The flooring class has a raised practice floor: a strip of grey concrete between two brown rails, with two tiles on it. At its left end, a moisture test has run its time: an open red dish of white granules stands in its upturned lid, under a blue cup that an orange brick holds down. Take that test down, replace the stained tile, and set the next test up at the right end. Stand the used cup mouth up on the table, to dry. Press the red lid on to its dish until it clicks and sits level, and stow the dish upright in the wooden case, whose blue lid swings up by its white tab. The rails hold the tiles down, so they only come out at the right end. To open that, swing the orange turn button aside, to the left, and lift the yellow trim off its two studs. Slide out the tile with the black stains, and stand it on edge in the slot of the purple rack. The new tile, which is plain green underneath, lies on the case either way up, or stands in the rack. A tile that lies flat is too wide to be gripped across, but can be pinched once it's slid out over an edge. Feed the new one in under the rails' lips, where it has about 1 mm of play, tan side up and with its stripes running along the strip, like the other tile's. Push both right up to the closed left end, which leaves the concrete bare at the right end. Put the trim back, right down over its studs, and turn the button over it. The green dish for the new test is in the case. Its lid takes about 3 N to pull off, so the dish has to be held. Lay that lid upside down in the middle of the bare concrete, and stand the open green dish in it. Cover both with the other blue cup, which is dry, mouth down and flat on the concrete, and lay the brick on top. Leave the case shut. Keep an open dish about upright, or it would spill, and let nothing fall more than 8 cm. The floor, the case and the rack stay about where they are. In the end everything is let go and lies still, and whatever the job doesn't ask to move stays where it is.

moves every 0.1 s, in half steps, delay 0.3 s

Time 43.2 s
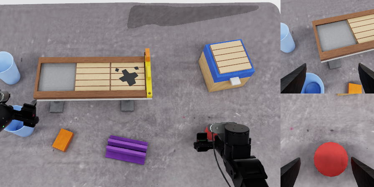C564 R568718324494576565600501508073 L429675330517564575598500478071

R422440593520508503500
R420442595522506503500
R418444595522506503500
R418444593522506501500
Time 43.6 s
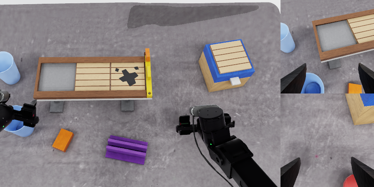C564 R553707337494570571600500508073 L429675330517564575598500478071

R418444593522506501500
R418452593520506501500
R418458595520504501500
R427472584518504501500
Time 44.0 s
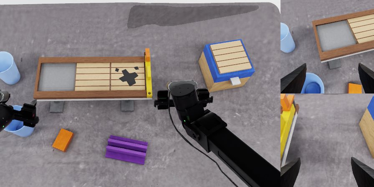C564 R536698355495561579600500507073 L429675330517564575598500478071

R435484574516504501500
R455494553512504499500
R470498538508504498500
R487498521506504500500
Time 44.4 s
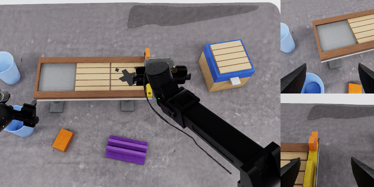C564 R521691371495552585600500506073 L429675330517564575598500478071

R497498510
hold
hold
hold
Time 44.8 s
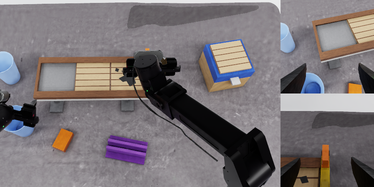C564 R515691377495548587600500505073 L429675330517564575598500478071

hold
hold
hold
hold
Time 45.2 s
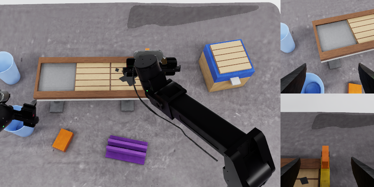C564 R515691378496548588600500505073 L429675330517564575598500478071

hold
hold
R497516514500500500461
R494532528500500500461
R486542535498504500474
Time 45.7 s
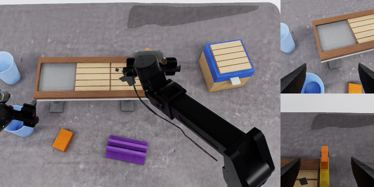C564 R515691378496548588600500504073 L429675330517564575598500478071

R476538537500506500493
R464520528502522502500
R459506520500538502500
R463498520500546500500
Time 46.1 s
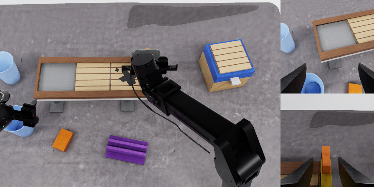C564 R514697383498548588600500502035 L429675330517564575598500478071

R462502524498542504500
R483506519496536502500
R495510512496526500500
R495490484496512500500
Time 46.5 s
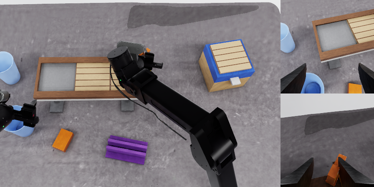C564 R506697390519546587598500479035 L429675330517564575598500478071

R492472461
R512466431480480505500
R537470414463460510500
R549484417453450509500
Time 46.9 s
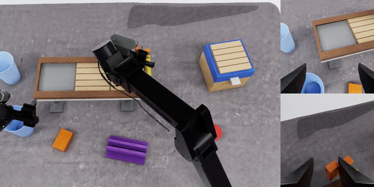C564 R505697391531547582594500465035 L429675330517564575598500478071

R549502425452448505500
R534516440458456499500
R519514453468466498500
R508508474482480497500
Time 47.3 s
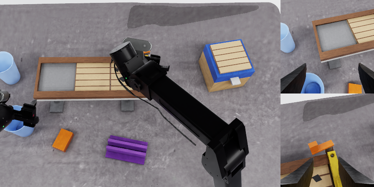C564 R511690376510565575599502486035 L429675330517564575598500478071

R503508486492490498500
R500504492
R500502494
R498498496
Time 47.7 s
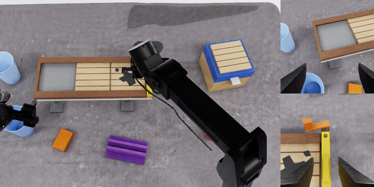C564 R515692369498576564600501503035 L429675330517564575598500478071

R498498496
hold
hold
hold
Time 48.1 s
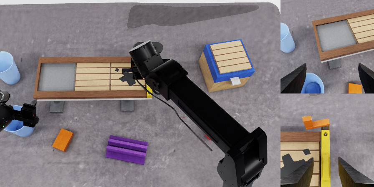C564 R515692369497577564600500504035 L429675330517564575598500478071

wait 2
R500526494
R501550488
R498554502500502500500
R497540518
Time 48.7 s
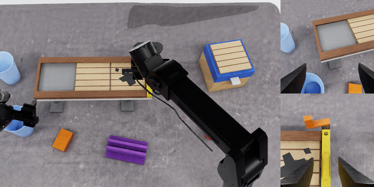C564 R515692368497577564600500504035 L429675330517564575598500478071

R497520520
R501510510
R502502504
R502502504
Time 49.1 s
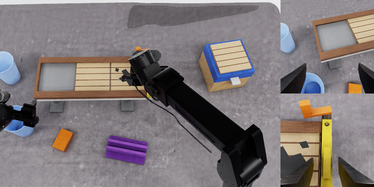C564 R515701368497578563600500504035 L429675330517564575598500478071

R502500504
R502500504
hold
hold
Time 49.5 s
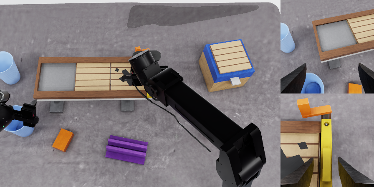C564 R515702369497577563600500504035 L429675330517564575598500478071

hold
hold
R500500500500502500465
R500500500500500500465
R500498500500500500479
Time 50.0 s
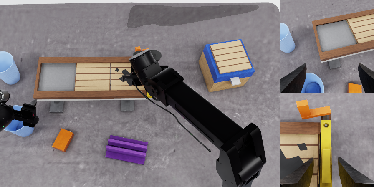C564 R515702369497577563600500504035 L429675330517564575598500478071

R500498500500500500491
R500498500500500500491
R500498500500500500491
R500482500
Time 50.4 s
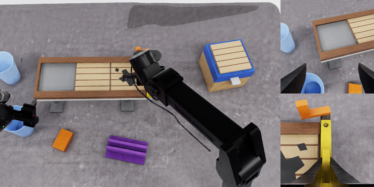C564 R515702369498577563600501503010 L429675330517564575598500478071

R500468500
R506454502500498500491
R512446503500496500491
R551458515500478500491
R586474529500462500491
R592538536502460498491
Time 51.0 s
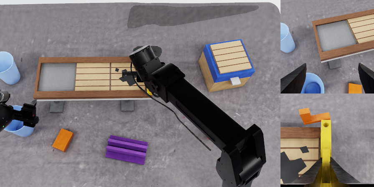C564 R516696369498577563600500504010 L429675330517564575598500478071

R566590528502460498491
R537620518500462500491
R531614522504470502491
R521592521508478502491
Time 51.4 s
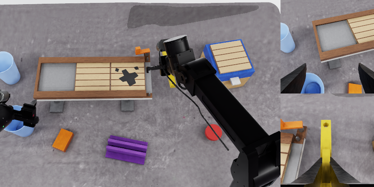C564 R532697374488578562598500519010 L429675330517564575598500478071

R513576517508482502491
R499550512506488504491
R494536508504492504491
R490516503504496504491
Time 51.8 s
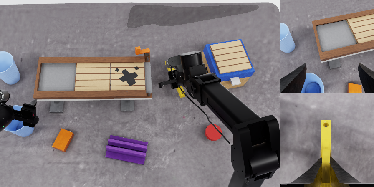C564 R540720376480579558594499534010 L429675330517564575598500478071

R492504502504496504491
R492496502
R492496500
R494498500
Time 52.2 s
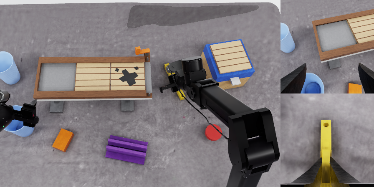C564 R541726377478578558593499536010 L429675330517564575598500478071

R494498500
R494498500
hold
hold
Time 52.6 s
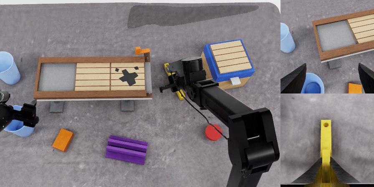C564 R540726377477578559593500537010 L429675330517564575598500478071

R498498500500500500523
R500498500500500500523
R500498500500500500517
hold
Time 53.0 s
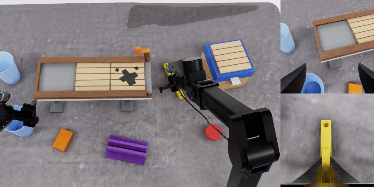C564 R540726377476577559593500538012 L429675330517564575598500478071

hold
hold
R505482484 L515510517496498496500
R512462471 L530520536494494492500
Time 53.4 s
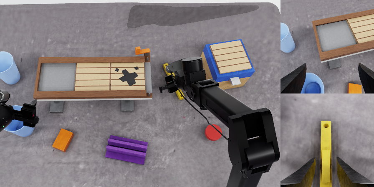C564 R540726377476577559593500538031 L429675330517564575598500478071

R509452452517478489500 L554540567489488485500
R505458442533456478500 L571550590487482479500
R495470450550442467500 L580556605485476477500
R486472463560436464500 L582554607485474475500
R482474469567438460500 L574546599489476477500
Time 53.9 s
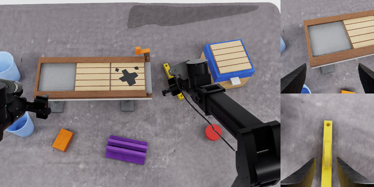C564 R541719371474574562589495545031 L437681339519568571598493481071

R480472469571438458500 L567544588489478479500
R478472469577442457500 L548532565491482485500
R478472467579446457500 L533526544492486492500
R478468467583454455500 L513512521496492496500
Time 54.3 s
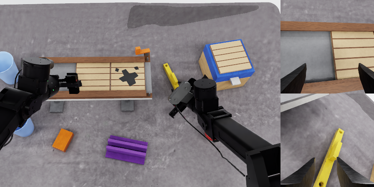C564 R540715362462557573562457566031 L452692358519573566598479495071

R478466465585458455500 L502508506
R482470467579466459500 L498504502
R484472469574472464500 L498504502
R489476477556482473500 L498504502
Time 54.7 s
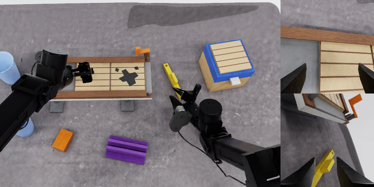C564 R536712355449532580524416549031 L458696365519574565596473502071

R493480482541490480500 L498504500
R497488490523496491500 L498504500
R498498494508498496500
hold
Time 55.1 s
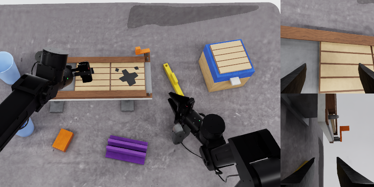C564 R534708351440511579499401513031 L458696365519574565596473503071

R500506496
R500506496
R500506496
R502504498
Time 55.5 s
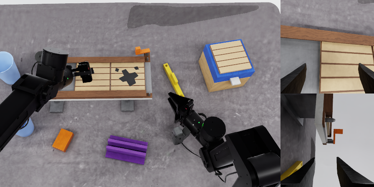C564 R533707350439507579496400506031 L458696366519574565596473503071

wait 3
L502518500
L504536500
L508542500
L510534501
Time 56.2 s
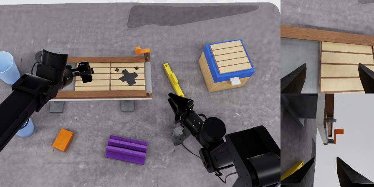C564 R533707350439508579496400506031 L458696366519574565596473503071

L522514503
L532504502
L546498503
L552496503
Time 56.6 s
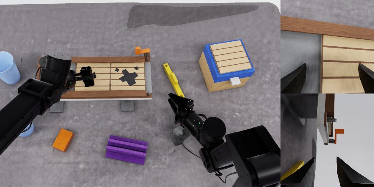C564 R533708350439508579496400507031 L459703365518575564596473503071

L554498503
L560498502
L566496502
L568496500
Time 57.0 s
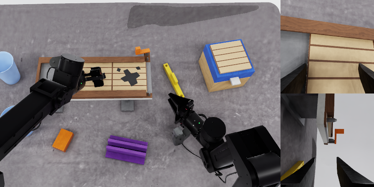C564 R533708350439508579496400507031 L466704366517574565597474504072

L558498500
L546500499
L524500499
L512500499
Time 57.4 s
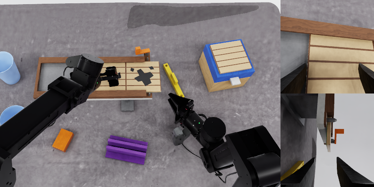C564 R533708350439508579496400507031 L478703366518574565597474503072

L506500500
L506500500
L504498498
L504498498
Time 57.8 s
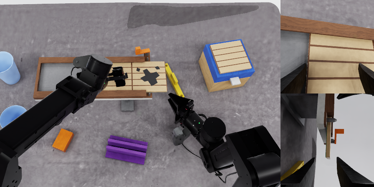C564 R533708350439508579496400507031 L482704367518574565596474504072

L504498498
L504498498
L504498500
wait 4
R487500515502500502500 L494478498
R474500530504500504500 L486456497
R463496544508500504500 L451440475506504504500
R461492552508502506500 L419438455509508511500
R467494544508502504500 L396450438509512517500
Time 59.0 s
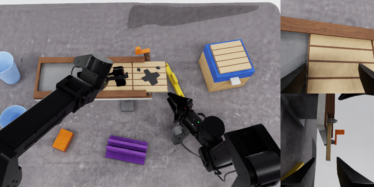C564 R532708351439507579496400507031 L482701366518574564596473503072

R474496536506502504500 L388460429509514519500
R487498519 L387466421511516519500
R496498508 L385464419511516521500
L385464421511516521500
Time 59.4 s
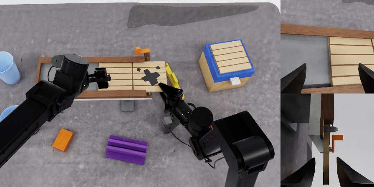C564 R525707360438502578499400502031 L468689358519571568597477497072

L387466419511518521500
L398472426509516521500
L412476431507516518500
L437486450505512514500
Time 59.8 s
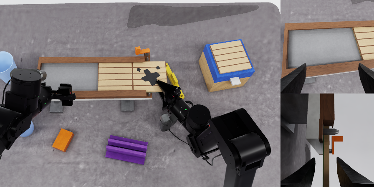C564 R524707361438501579500400502031 L446681343517567572598488488072

L458494461503510510500
L481500479500508506500
L493504490
L498504496
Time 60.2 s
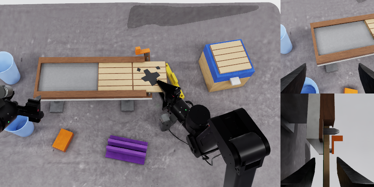C564 R524707361439501579500400501031 L430675332516564575598498481072

hold
L498500496
L498500496
hold
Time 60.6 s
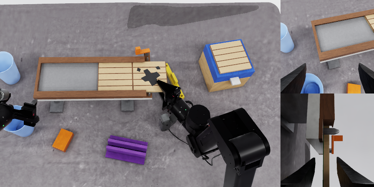C564 R524707362439501579500400501031 L429675331517565574598499478072

hold
hold
R500500500500500500469
R500500500500500500469
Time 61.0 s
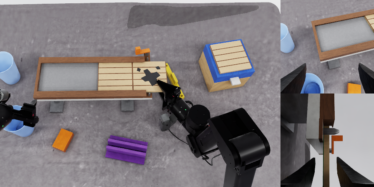C564 R524707362439501579500400501031 L429675330517564575598499478072

R500500500500500500482
R500500500500500500494
R500500500500500500494
R500500500500500500494
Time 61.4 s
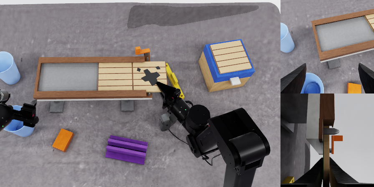C564 R524707362439501579500400501007 L429675330517564574598499478072

R518500501
R536500502
R550500501
R552500501
R552500499
R552498499
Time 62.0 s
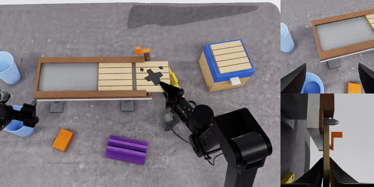C564 R528707362439501579500400501007 L429675330517564574598499478072

R538464494496498502494
R523430489492496504494
R490424463469486510494
R467444442443478517493
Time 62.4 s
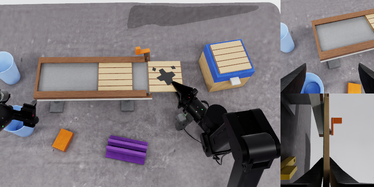C564 R538706362440501580500400502007 L429675330517564574598499478072

R450462427427476518494
R449468423421478517494
R445472415413484513494
R442474406407486510494
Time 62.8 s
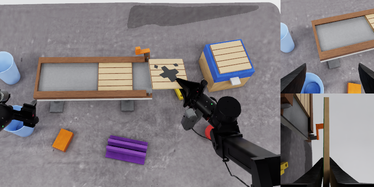C564 R536691355433512574507403522007 L429675330517564574598499478072

R436488394402494502494
R437502388398500496493
R435528380399510486494
R437544380401518478494
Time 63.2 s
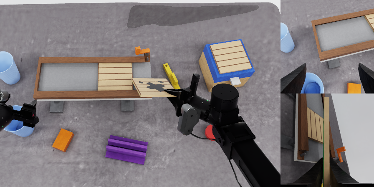C564 R525684340425540553509427568007 L429675330517564574598499478072

R444554392417524473494
R452550407434526470494
R471542444461518482494
R487536475482512493494
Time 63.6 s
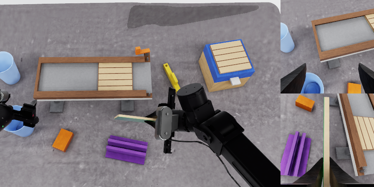C564 R511689318433571522509479597007 L429675330517564574598499478072

R498518498496506500494
R494500502
R494490502
R494490502
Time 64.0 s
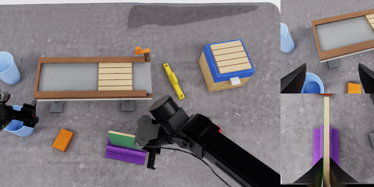C564 R507698308446583510519501598007 L429675330517564574598499478072

R494490500
R496490500
R496490500
R496492500
R496494500
hold
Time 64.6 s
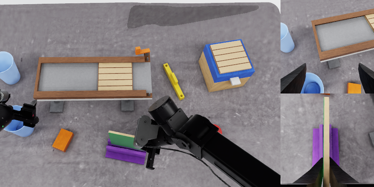C564 R507699309445583510520501598007 L429675330517564574598499478072

hold
hold
hold
R498510502
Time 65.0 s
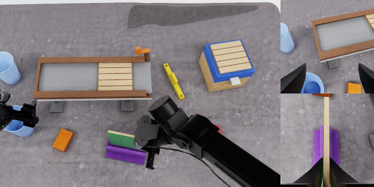C564 R506698309444582510519501598007 L429675330517564574598499478072

R494522502
R496532502
R498536500
R500536500
R500540500
R500538500
